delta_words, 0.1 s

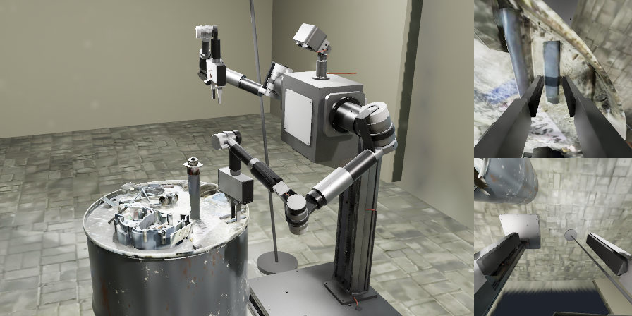R -91 521 2213, 1 100 2, -34 -2 94, 82. L -5 806 1606, 0 100 -1, 58 -1 -82, 23. Camera 824, 0 34 94, 100 0 0

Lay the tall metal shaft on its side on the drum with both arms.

R right 0 L right 2 up 34 near 5 cw 1 tipleft 3 open 39
